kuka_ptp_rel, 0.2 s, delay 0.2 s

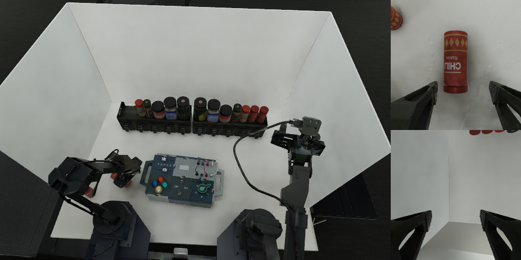R joints -10 -56 41 -10 32 8, 273 -370 462, 92 -24 -31, 25 97 0, 66. L joints -24 -1 63 43 40 -123, 207 305 81, 13 42 -90, 88 -46 -9, 66. Camera -161 -48 1096, 54 3 -84, 5 -100 0

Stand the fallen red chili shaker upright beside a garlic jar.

R: GRIP(66.6)
L: PTP_REL {A1 0.12, A2 0.05, A3 0.05, A4 0.13, A5 -0.05, A6 -0.06}
L: GRIP(66.5)
